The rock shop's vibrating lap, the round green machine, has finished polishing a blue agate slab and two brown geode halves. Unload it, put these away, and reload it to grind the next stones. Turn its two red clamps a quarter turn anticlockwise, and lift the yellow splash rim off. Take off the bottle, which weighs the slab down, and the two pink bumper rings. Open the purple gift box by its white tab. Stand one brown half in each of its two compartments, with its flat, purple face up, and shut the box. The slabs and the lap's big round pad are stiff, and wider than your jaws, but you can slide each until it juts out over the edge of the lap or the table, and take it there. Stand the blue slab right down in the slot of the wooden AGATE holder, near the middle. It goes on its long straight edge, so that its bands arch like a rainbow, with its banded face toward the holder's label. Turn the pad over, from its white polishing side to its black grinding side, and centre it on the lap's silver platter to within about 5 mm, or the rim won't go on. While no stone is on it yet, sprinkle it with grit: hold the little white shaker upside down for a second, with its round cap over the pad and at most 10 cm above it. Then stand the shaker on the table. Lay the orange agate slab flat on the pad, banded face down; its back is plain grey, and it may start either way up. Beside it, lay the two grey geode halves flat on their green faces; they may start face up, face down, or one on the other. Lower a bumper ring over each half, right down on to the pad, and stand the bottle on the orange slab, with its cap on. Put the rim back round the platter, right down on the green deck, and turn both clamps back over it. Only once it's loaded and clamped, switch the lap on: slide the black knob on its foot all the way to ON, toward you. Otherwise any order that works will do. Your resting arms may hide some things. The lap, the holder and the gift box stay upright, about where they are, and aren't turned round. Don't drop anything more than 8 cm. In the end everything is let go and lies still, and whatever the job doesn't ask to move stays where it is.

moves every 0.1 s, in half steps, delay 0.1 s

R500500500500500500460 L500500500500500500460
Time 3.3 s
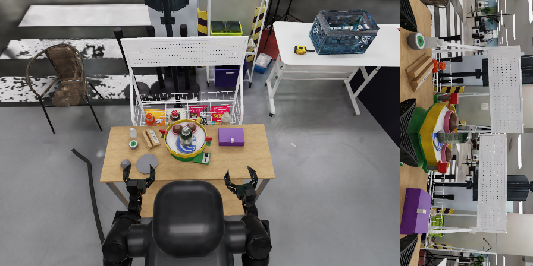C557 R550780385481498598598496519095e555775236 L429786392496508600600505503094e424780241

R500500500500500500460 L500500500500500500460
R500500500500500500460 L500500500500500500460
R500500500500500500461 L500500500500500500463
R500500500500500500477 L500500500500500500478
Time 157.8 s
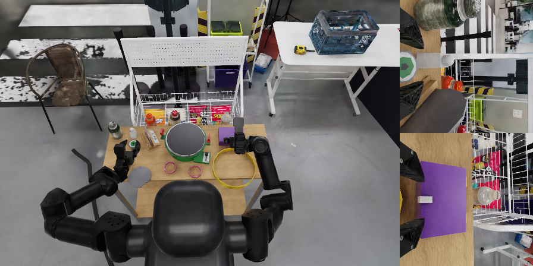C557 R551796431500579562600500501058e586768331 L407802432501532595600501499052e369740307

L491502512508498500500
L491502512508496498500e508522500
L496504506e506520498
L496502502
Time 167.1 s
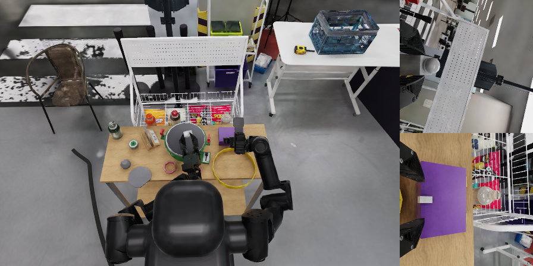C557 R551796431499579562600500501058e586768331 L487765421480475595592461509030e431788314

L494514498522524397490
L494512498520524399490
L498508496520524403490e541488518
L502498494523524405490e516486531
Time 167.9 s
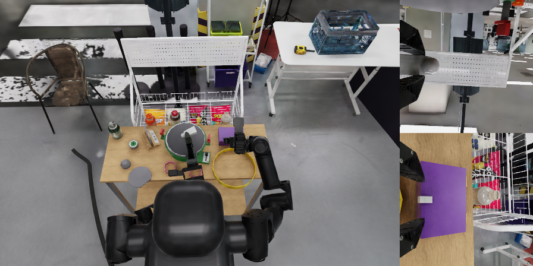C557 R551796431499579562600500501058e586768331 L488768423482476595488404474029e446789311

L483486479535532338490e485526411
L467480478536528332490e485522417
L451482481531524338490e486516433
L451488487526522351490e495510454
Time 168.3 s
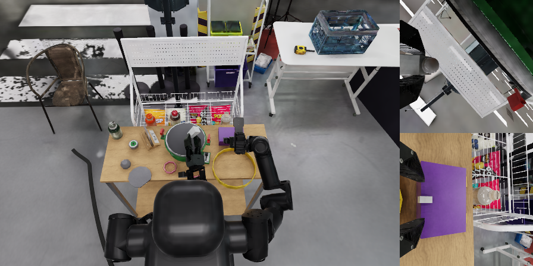C557 R551796431499579562600500501058e586768331 L492768422485475596418449474029e445793300

L460496494517512407490e497504474
L472506496506502460490
L492506500500500494490
hold
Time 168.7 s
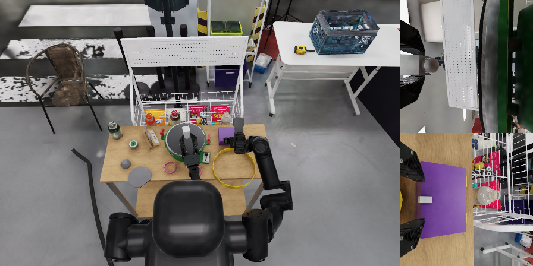C557 R551796431499579562600500501058e586768331 L486767421479475595402500478029e444793295

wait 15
L500500500490488541490
L500500500481478585490
L500488498481476595490
L502486498481476595490
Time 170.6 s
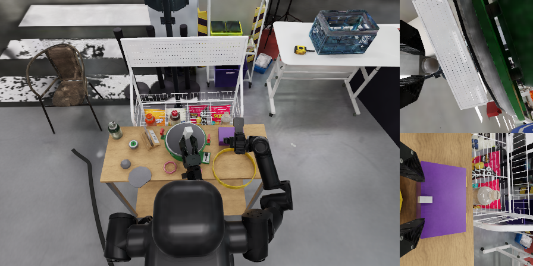C557 R551796431499579562600500501058e586768331 L486769421479477595414459471029e442793299

L504488498480476597490e491474592
L504488500480476597490e492460612
L506488500482476599490
L506488500482476601490
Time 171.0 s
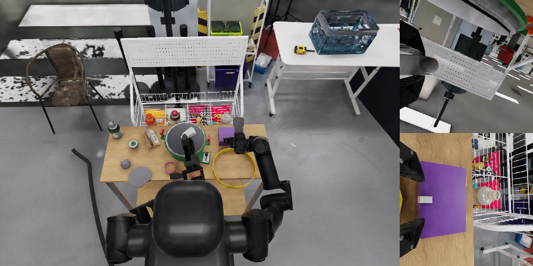C557 R551796431499579562600500501058e586768331 L485768421478477595469409471029e441788315

L504494498480474605490
L502500496475468623490e492500500
L503498488472460647490
L497514484464450672490e428506490
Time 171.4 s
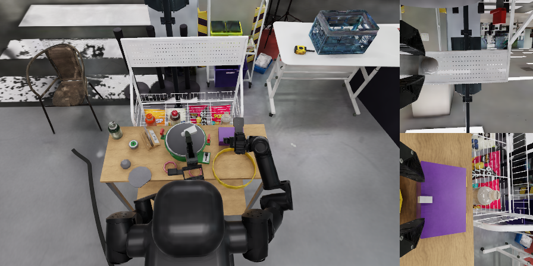C557 R551796431499579562600500501058e586768331 L488764423483475595509403476029e442785321

L479530479461436692490e404502491
L457536478464424704490e392496494
L435528480472420705490e394488498
L425508484479424699490e410484505
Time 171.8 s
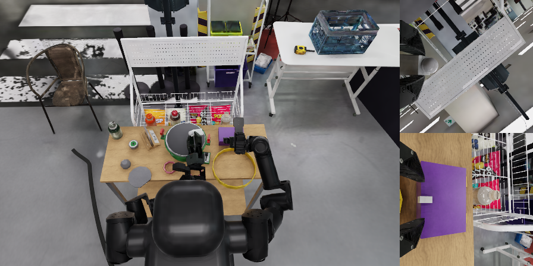C557 R551796431499579562600500501058e586768331 L496767423492480598572431492029e432784321

L399490476485440649490e409490485
L376476469490456604504e404496464
L388476470494472562500e422502456
L413482483495490522490e438500456
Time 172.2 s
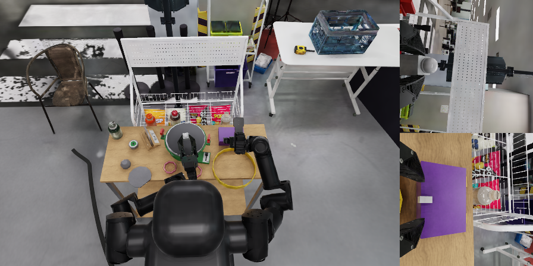C557 R551796431499579562600500501058e586768331 L483769420481480596598495518029e419783318

L434490498492502500490
L432494506490502497490
L458492504494502498504
L459492508496502498500e475498475
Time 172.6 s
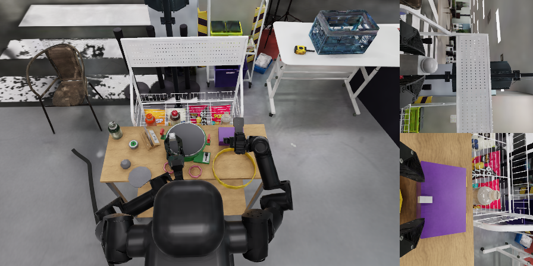C557 R551796431499579562600500501058e586768331 L467768420480486597598501520029e406782312

L445496517494504498490e466492472
L429496520492502498490
L455492511
L459490514496502498504
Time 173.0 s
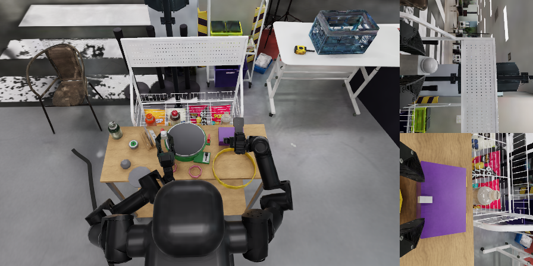C557 R551796431499579562600500501058e586768331 L456768423482491598598501518029e398779308

L447498519492504498500
L431490524492502500490
L457494514
L459490514496502500490e479486487
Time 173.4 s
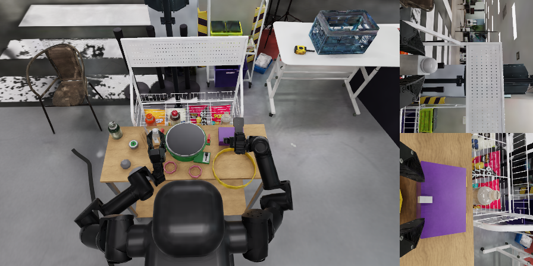C557 R551796431499579562600500501058e586768331 L445768427484497599599501516029e391774306

L447498519492504498504e473480484
L429492524494500498500
L457494514496500500490
L457500516494502500490
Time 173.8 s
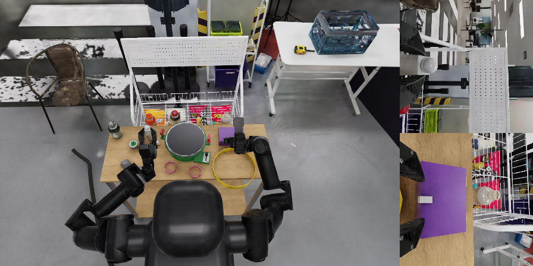C557 R551796431499579562600500501058e586768331 L434768431485502599599501515029e385769303

L447506523492504498490
L426500528494500500504
L455502515
L459512518494502500490
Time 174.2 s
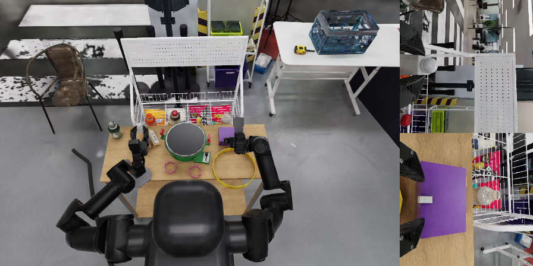C557 R551796431499579562600500501058e586768331 L423769435487507599599501513029e380764302

L456530526490504497490
L438532533490500499490
L463518522494500498504
L469524522494500500500
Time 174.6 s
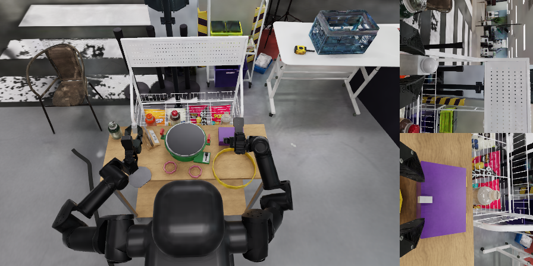C557 R551796431499579562600500501058e586768331 L415775439489515598599501511029e378761302

L474544527492504500490
L468556530490502499490
L479536521e514516507
L483536521496500498504e518520507
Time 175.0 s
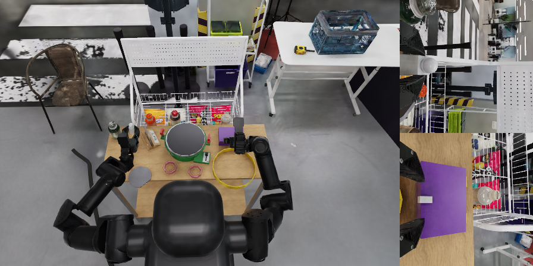C557 R551796431499579562600500501058e586768331 L409784444490520597600501510029e379762303

L483552523494502498500
L477560525492502498490
L485530517
L493526510
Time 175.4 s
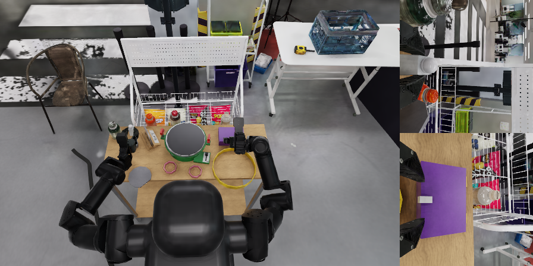C557 R551796431499579562600500501058e586768331 L405794448492525596600500508029e382765305

L502530508500500500504
L500536506
L498518506500500500490
L500514504
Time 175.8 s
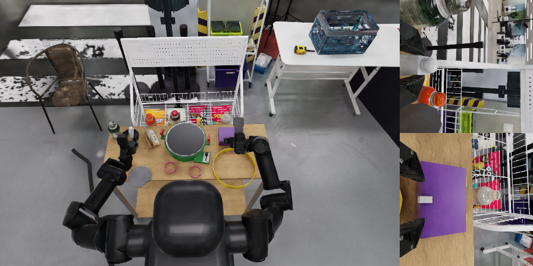C557 R551796431499579562600500501058e586768331 L404801449492526596600500509029e384767306

L504512504502502500504
L506514502
L502512502500500500490
L504514500
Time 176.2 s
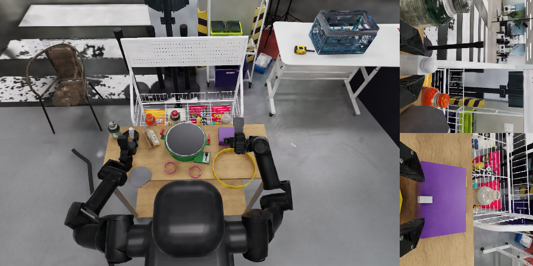C557 R551796431499579562600500501058e586768331 L404804449492526596600500508029e385768306

L504514500
L504514500500500498504
L504514498
L504514496498502500490
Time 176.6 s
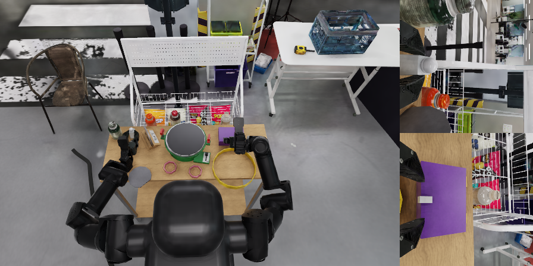C557 R551796431499579562600500501058e586768331 L404805450492525597600500509029e386769307

L504512496
L504512496
L504512496498500500504
L504512496
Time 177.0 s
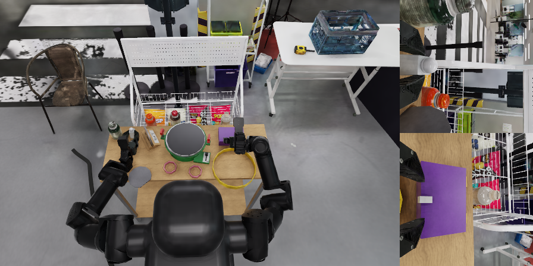C557 R551796431499579562600500501058e586768331 L404805450492525597600500508029e386769307

L504512496498500500490
L504512496
L504512496498500500521
L504512496498500500522
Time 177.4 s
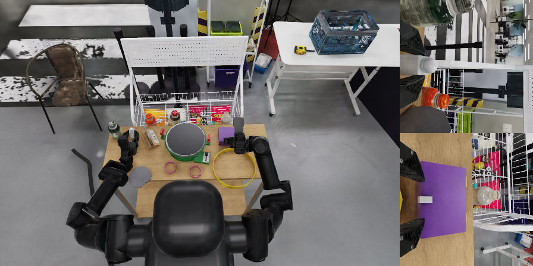C557 R551796431499579562600500501058e586768331 L404805450492525597600500508031e386769306

L506500468498500500517
L503472446502500500507
L506476464
L510476463503502490500
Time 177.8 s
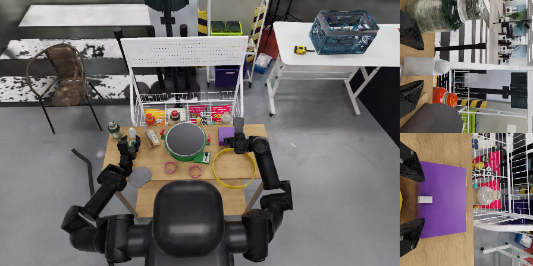C557 R551796431499579562600500501058e586768331 L405806442492527596600501509049e382767301

L507468446503502484500
L508468438503502484500
L512468437503502476500
L512468435504502468500
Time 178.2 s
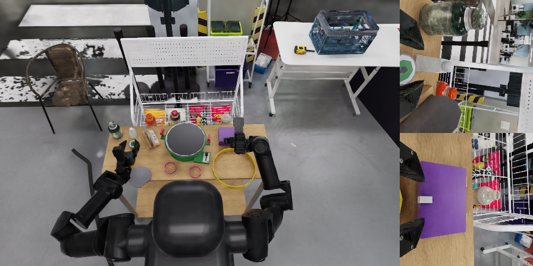C557 R551796431499579562600500501058e586768331 L406802431495527596599489508050e377762292

L509474454503502478500
L511480453501504478500
L511478441502504470500e483466451
L509484452503502478500e490478459
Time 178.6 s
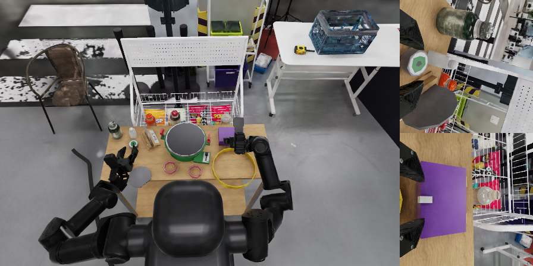C557 R551796431499579562600500501058e586768331 L407799419502527596595469506050e372755284

L509488450503502478500
L509486440504502470500
L511492451501502478500
L511492451501502478500
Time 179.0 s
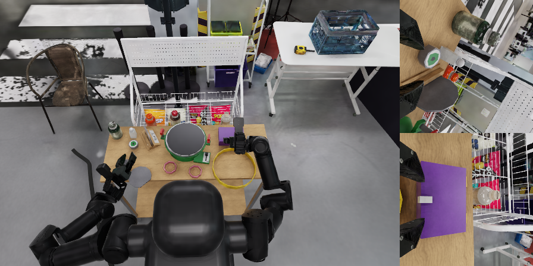C557 R551796431499579562600500501058e586768331 L408798408508525596587452505050e369748276

L511486441502502470500
L511494451501502478500
L513494451501502478500e502482464
L511490441502502470500e505484448
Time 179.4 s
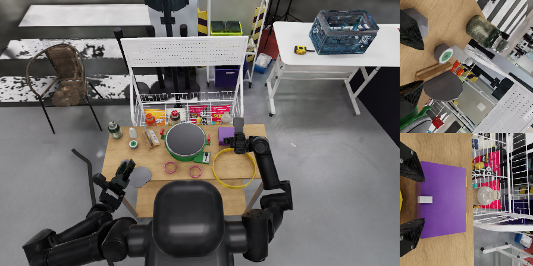C557 R551796431499579562600500501058e586768331 L410798397514523596578437504050e367741271

L507494450501502476500
L507492452501502478500
L509490440504502472500
L509496450501500476500
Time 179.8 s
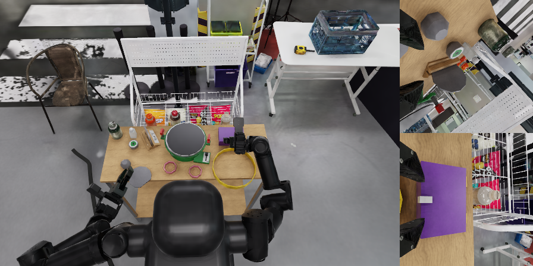C557 R551796431499579562600500501058e586768331 L412797385520519596564423502050e369738261

L507496452499500476500
L511492443504502468500
L506498456501500478500
L506506462501502478500
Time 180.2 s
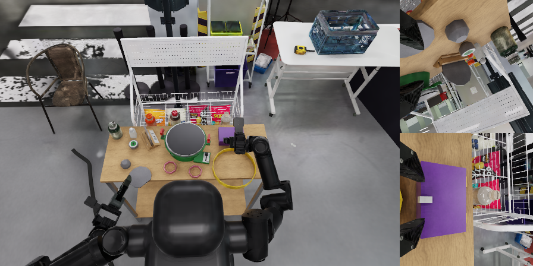C557 R551796431499579562600500501058e586768331 L413798373524515596548412502050e372736251

L511506453504504468500
L503534450500502464500e520512471
L504544462500502464500e517528485
L501554484500500466500
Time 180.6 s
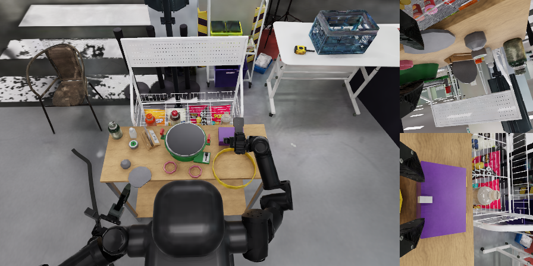C557 R551796431499579562600500501058e586768331 L416802363529508595525403501050e375737246

L500560498502500470500
L500546506501502480500
L503530522501502488500
L508518535503500490500
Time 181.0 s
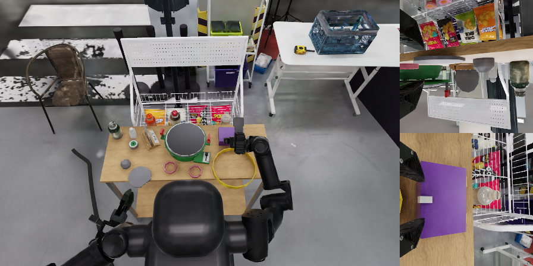C557 R551796431499579562600500501058e586768331 L416813362531503595505400501050e377746249

L508514535502500492500
L505508522
L501500522
L503496522
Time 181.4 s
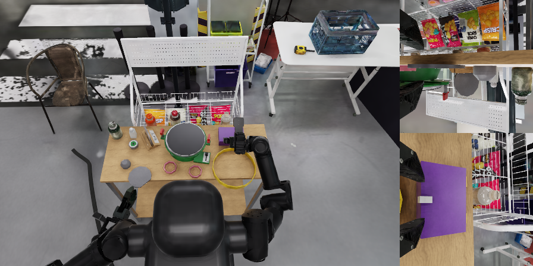C557 R551796431499579562600500501058e586768331 L418817367531501595501400501050e378752252

L505494522
L505496520e508516502
L503494520
L501494520
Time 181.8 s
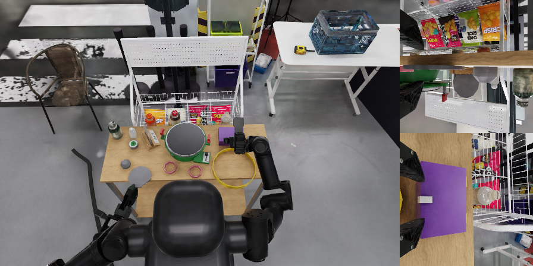C557 R551796431499579562600500501058e586768331 L419817370531501595500400501050e379754252

L503492520
L503494512
L502494508
L500494506
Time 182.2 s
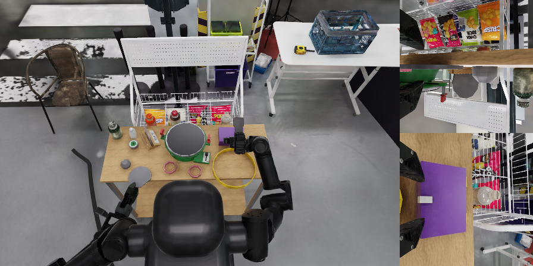C557 R551796431499579562600500501058e586768331 L419817372531501595500400501050e379755253

L500494506
L500494506
L500494506
L500496504
L498496502
hold
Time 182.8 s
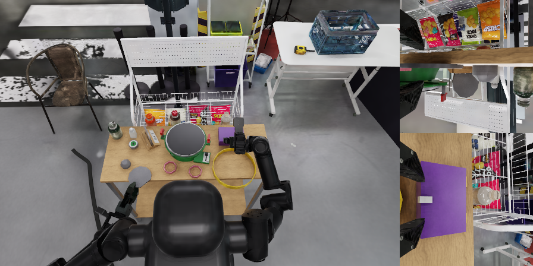C557 R551796431499579562600500501058e586768331 L419816373531501595501400501050e380755253

hold
hold
hold
L500500500500500498460
L500500500500500498460
